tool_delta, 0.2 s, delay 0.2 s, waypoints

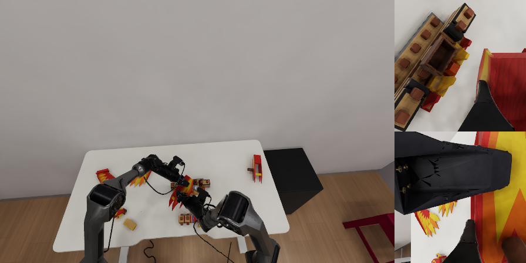R -81 927 347, -53 52 67, 64 77 -9, 65. L -75 897 403, 64 76 -9, 53 -53 -66, 41. Camera 1073, -1 77 63, 100 1 0

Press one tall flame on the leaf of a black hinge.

R499502501500500501513 L499501500500500500459
